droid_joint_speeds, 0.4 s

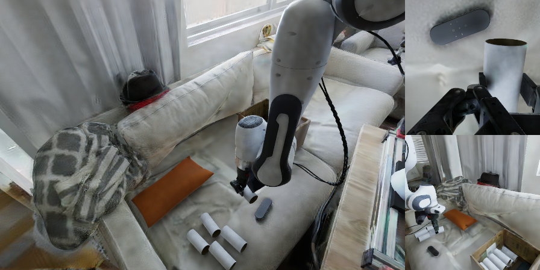R joints 13 57 3 -126 3 179 33, 420 138 348, -9 4 -100, 38 93 0, 43. Camera 275 543 1071, 47 -54 -70, -79 -61 -6

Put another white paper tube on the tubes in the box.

[-0.47, -0.30, -0.08, -0.11, 0.15, -0.12, 0.06, 0.95]
